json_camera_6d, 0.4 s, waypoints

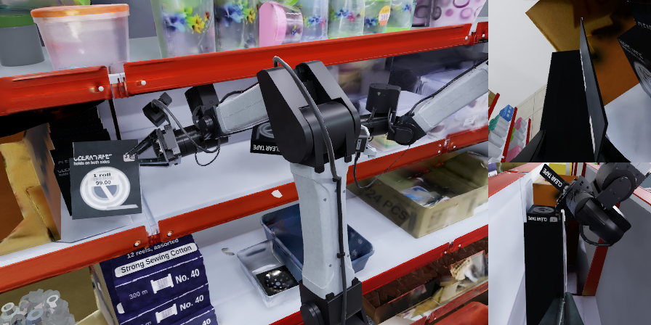R 168 -69 813, -95 16 -28, 1 -85 -53, 2. L -219 -8 676, -92 32 -24, -19 17 97, 29. Camera 758, -4 -89 -45
{"right": {"position": [0.168, -0.069, 0.813], "rotation": [0.318, 0.503, -0.804, 0.015, -0.850, -0.526], "gripper": 0.002}, "left": {"position": [-0.219, -0.008, 0.676], "rotation": [-0.348, -0.933, 0.096, -0.191, 0.171, 0.967], "gripper": 0.029}}

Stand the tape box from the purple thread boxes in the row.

{"right": {"position": [0.153, -0.081, 0.809], "rotation": [0.299, 0.526, -0.796, 0.041, -0.841, -0.540], "gripper": 0.000}, "left": {"position": [-0.238, -0.009, 0.685], "rotation": [-0.313, -0.928, -0.200, -0.273, -0.114, 0.955], "gripper": 0.018}}
